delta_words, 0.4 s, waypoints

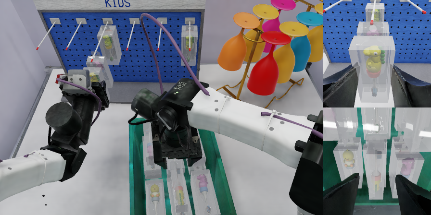R 14 600 327, 0 97 23, 100 -2 9, 54. L -213 503 528, 6 -19 98, 100 -1 -6, 48. Camera 751, -3 76 65, 100 4 0

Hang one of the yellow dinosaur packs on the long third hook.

R right 0 tipaway 0 open 1 L left 3 up 2 away 2 tipleft 1 close 13
